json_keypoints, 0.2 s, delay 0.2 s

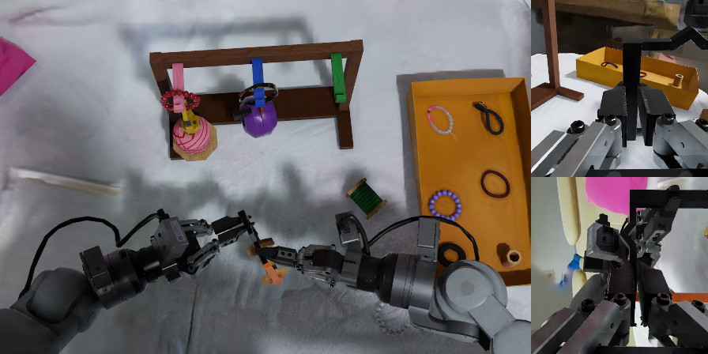R 372 59 210, 17 97 -18, -4 -17 -98, 6. L 425 87 168, 47 -88 -4, -87 -47 11, 12. Camera 146 40 1229, 32 2 -95, 7 -100 0
{"right": {"points": [351.2, -57.0, 231.3, 372.2, 61.5, 222.7, 371.2, 57.0, 197.2]}, "left": {"points": [368.7, 193.2, 172.1, 411.0, 79.9, 169.6, 439.0, 94.9, 166.0]}}

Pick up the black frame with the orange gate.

{"right": {"points": [351.2, -57.0, 231.5, 372.5, 63.1, 231.2, 370.9, 55.5, 188.6]}, "left": {"points": [368.5, 193.4, 172.1, 416.2, 82.8, 169.2, 433.7, 92.2, 166.9]}}
